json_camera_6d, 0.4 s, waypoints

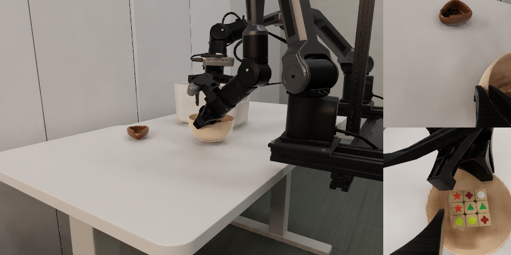R 60 -77 918, -9 95 -29, -99 -5 13, 79. L 20 -13 865, -56 50 66, 51 -42 75, 6. Camera 247, -1 -98 -22
{"right": {"position": [0.060, -0.077, 0.918], "rotation": [-0.107, -0.298, -0.948, -0.990, -0.052, 0.128], "gripper": 0.079}, "left": {"position": [0.020, -0.013, 0.865], "rotation": [-0.652, -0.758, 0.017, 0.508, -0.421, 0.751], "gripper": 0.006}}

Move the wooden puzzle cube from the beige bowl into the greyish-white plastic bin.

{"right": {"position": [0.060, -0.020, 0.920], "rotation": [-0.089, -0.285, -0.954, -0.994, -0.037, 0.104], "gripper": 0.073}, "left": {"position": [0.020, -0.013, 0.865], "rotation": [-0.651, -0.759, 0.017, 0.511, -0.421, 0.750], "gripper": 0.001}}
